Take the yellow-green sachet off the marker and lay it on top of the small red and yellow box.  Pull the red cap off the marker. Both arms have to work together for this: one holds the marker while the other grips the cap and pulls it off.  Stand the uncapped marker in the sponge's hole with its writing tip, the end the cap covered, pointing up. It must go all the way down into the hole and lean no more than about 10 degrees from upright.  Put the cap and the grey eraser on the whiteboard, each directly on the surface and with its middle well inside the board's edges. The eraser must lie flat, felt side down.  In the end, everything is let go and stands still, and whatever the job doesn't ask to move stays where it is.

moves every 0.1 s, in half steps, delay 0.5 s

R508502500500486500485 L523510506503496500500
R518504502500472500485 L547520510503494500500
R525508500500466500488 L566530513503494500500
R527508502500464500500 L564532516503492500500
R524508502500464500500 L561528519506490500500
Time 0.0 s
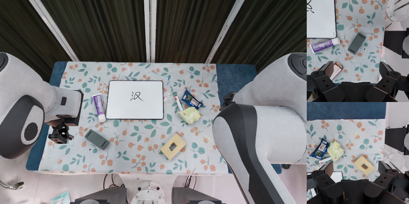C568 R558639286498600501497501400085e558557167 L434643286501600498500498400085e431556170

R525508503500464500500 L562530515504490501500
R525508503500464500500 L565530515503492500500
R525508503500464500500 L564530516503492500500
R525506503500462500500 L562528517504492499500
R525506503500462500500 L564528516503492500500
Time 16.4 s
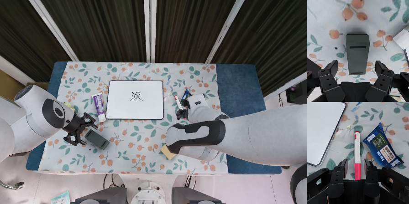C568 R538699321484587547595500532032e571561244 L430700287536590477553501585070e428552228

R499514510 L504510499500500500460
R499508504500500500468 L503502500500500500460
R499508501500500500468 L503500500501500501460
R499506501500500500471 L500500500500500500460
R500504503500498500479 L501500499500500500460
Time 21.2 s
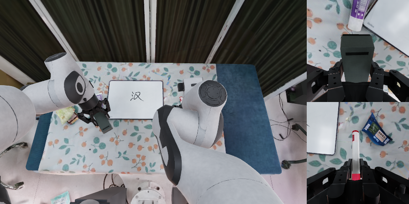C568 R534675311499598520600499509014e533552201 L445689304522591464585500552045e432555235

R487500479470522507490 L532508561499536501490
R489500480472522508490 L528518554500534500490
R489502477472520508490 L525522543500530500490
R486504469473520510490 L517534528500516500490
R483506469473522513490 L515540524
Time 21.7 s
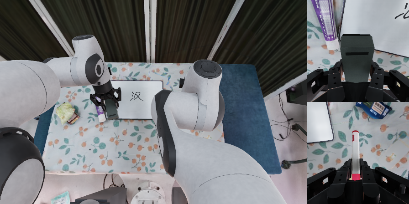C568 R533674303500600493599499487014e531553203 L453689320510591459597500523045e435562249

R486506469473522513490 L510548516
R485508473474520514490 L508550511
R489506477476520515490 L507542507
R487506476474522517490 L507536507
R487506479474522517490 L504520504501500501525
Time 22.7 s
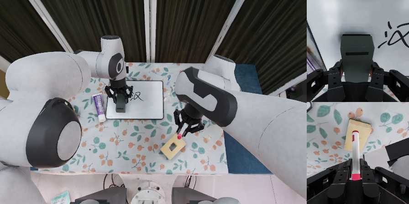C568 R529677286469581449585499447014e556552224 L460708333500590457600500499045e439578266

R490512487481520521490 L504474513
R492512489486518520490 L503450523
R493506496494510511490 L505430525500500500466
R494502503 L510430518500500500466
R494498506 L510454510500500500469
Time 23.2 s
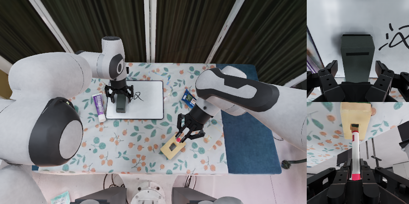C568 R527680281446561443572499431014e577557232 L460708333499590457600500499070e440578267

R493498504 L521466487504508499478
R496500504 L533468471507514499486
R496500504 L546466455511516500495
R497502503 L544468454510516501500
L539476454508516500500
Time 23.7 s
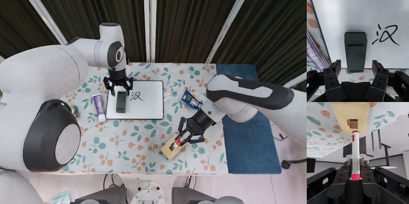C568 R526682278434550444565500424014e587561235 L461695339499591458600500499054e440575264

L539476456509516497500
L541472456510516499500
L540472455510516499500
L541474456509516497500
L541474456509514497500
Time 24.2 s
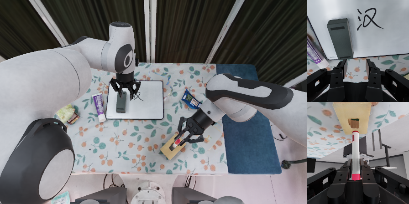C568 R526682278434550444565500424014e587561235 L471686329494593465599500484036e443566253

L540474455509514497500
L543474455509516497500
L541474454509516497500
L541474456507516496500
L541474456507516496500
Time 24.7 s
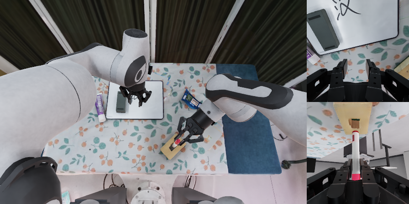C568 R526682279434550444565500424014e587561235 L482679320491596472596500471036e444559242

L541474456507514496500
L541472456509514494500
L541472454509516494500
L540474455507514496500
L541476454507512496500
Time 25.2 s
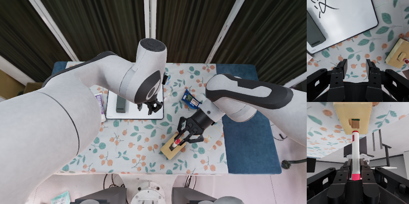C568 R526682279434550444565500424014e587561235 L494672307490598481589500455036e445553229

L541476456506512494500
L540474455504512496500
L541476456504512496500
L541480456506512497500
L524490470503508497500
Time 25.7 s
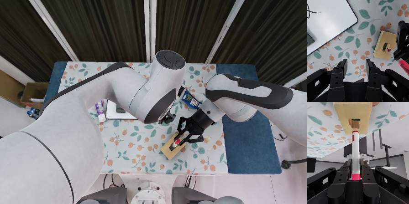C568 R526682279434550444565500424014e587561235 L504665297492599488583500444036e444551218

L519494476504508496500
L521496479504510496500
L527494471506510494500
L519494476503508497500
L510502487503506497500
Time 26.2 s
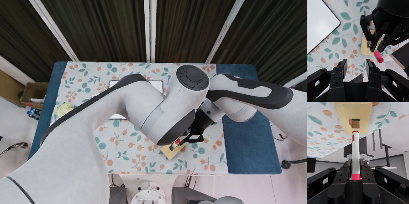C568 R526682279434550444565500424014e587561235 L516659286494600494576500435036e443550210

L509506489503506497500
L511508486503506497500
L509506486503506497500
L510504490503506497500
L509504489
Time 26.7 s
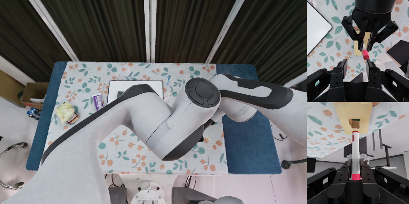C568 R526682279434550444565500424014e587561235 L521657281497600497570500429036e443549206

L509504489501504499500
L504502493
hold
hold
hold
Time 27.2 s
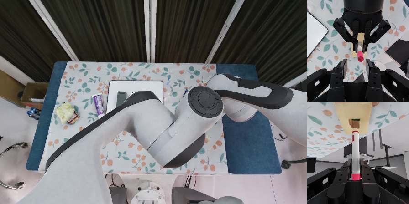C568 R526682279434550444565500424014e587561235 L524659279499600499566500425036e443549205

hold
hold
hold
hold
hold
L501518499
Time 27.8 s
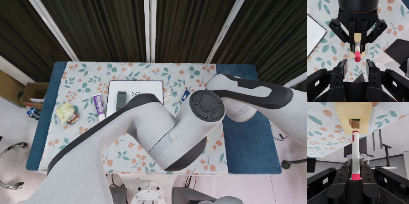C568 R526682279434550444565500424014e587561235 L525659278499600500565500424036e443549205

L504536499
L504548499
L503546503
L501534504
L501530501
L501520501
L501514501
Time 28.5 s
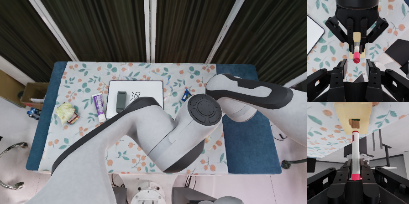C568 R526682279434550444565500424014e587561235 L525664277500600500565500424036e443549206

L501506504500500500464
L501504501500500500464
L501504501500500500467
L501502501500500500476
L501502501500500500484
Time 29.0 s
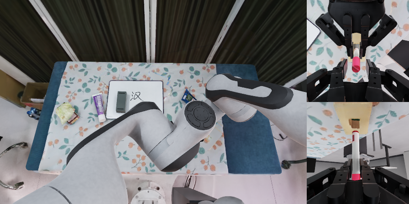C568 R526682279434550444565500424014e587561235 L525672277500600500565500424036e446550211

L501502501500500500484
L501502501500500500484
hold
L501494499
L500488500
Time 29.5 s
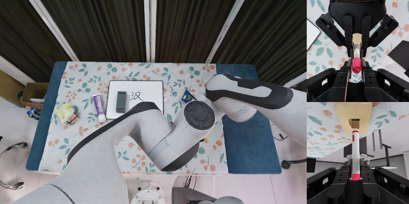C568 R526682279434550444565500424014e587561235 L525672277500600500565500424016e446550211

L500480500
L500476500
L503464500
R503506500 L504450501
R503506500 L503436500
L500442497
L499468499
L497488497
L497502497
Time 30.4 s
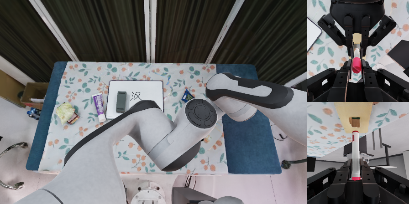C568 R526681279434550444565500424014e587561235 L525668277500600500565500424016e445550209

hold
hold
hold
hold
hold
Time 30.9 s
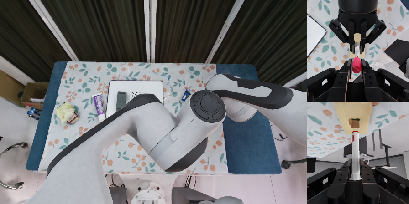C568 R526682279434550444565500424014e587561235 L525659277500600500565500424016e443549204

R497508500 L489498520
R497516500500500497490 L477496542
R497524500 L467498561
R499524499 L470502561
R499524499 L474510556
R499526499 L473514558
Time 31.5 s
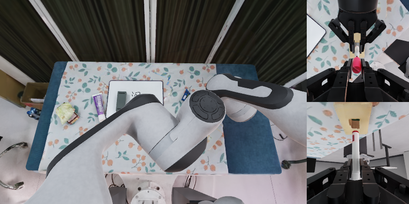C568 R526682279434550444565500424014e587561235 L525659278500600500565500424016e443549205

R497526500 L473524558
R499524501 L474530554
R500524500 L477536551
R500524500 L477538551
R499518501 L477538551
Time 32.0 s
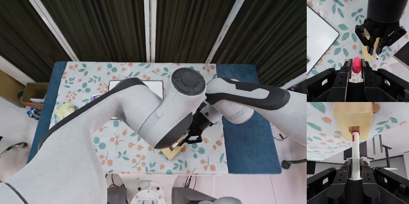C568 R525687279434551444565500424014e591564238 L517659292500600500565500424016e443550210

R499512501 L477538551
R500508503 L477536551
R500508500 L476538552
R499506501 L476538552
L477538551
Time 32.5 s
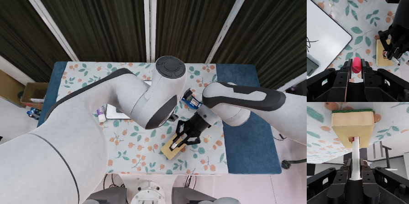C568 R525693278434551444565500424014e595568241 L510668305500600500565500424016e445551220

R500500500501500499526 L477538551
R500500500501500499526 L477538551
R499500499501500499526 L477542548
R499500499500500500518 L480546545
R515488513500500500510 L484548535
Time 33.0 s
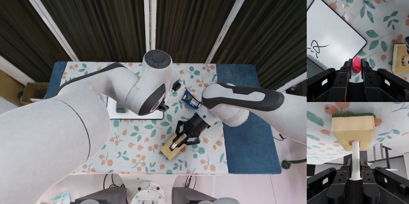C568 R525695279434551444565500424014e596570242 L503678318500600500565500424016e446555232

R532476527 L490546530
R545464537 L493546521
R544462536 L494546517
R538466530 L496548513
R537468529 L499548510
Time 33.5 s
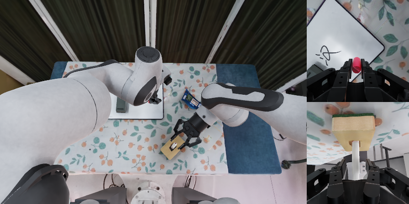C568 R525695279435552445565500424040e596570242 L497689329500600500565500424016e447560244

R521482516 L500544508
R506494506 L499538507
R496502496 L500522506
L501512504
L503504503500500500520
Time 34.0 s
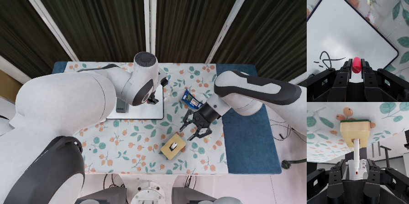C568 R536687288434552445564500423040e597569240 L494701333500600500565500424016e449566252

L500506503500500500520
L500504503500500500520
L500504503500500500512
hold
hold
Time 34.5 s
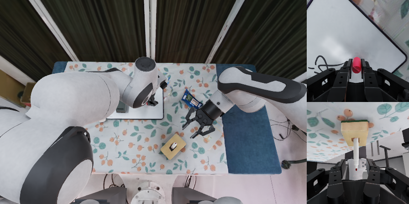C568 R537685289435552445565500424040e597569239 L494707334500600500565500424016e450570256

L501484501
L501464501
L499448499
L499450496
L499462496
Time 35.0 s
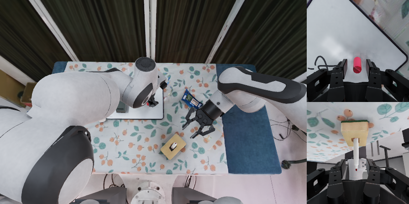C568 R537685289435552445565500424040e597569239 L494708334500600500565500424036e450569256

L500476494
L499480496
L499482496
L500482497
L500482497
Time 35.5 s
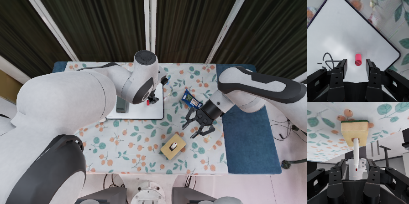C568 R537685289435552445565500424040e597569239 L494698335500600500565500424036e449566252

L500484497
L500484497
L500484497
L500490497
L500496497
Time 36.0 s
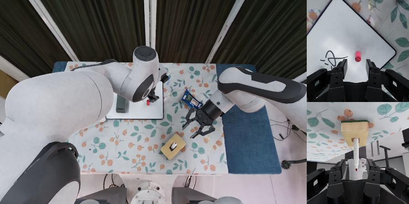C568 R537685289435552445565500424040e597569239 L494693334500600500565500424036e448564249

hold
hold
hold
hold
hold
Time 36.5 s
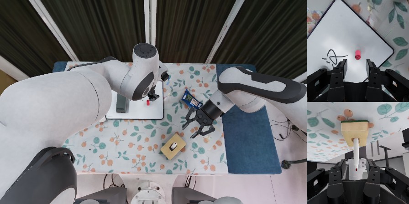C568 R537685289435552445565500424040e597569239 L494690334500600500565500424036e447563248

hold
hold
hold
hold
hold
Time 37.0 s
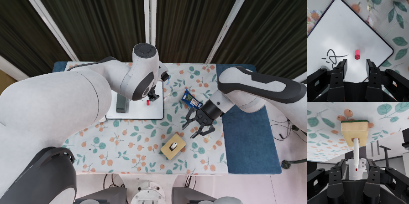C568 R537685289435552445565500424040e597569239 L495690334500600500565500424036e447563248

hold
hold
hold
hold
hold
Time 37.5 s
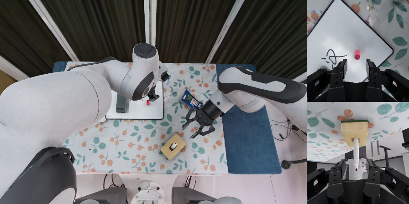C568 R537685289435552445565500424040e597569239 L495690334500600500565500424036e447563248

hold
hold
hold
hold
hold
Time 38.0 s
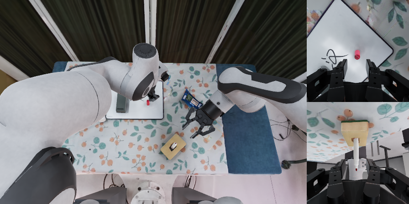C568 R537685289435552445565500424040e597569239 L495690334500600500565500424036e447563248

done
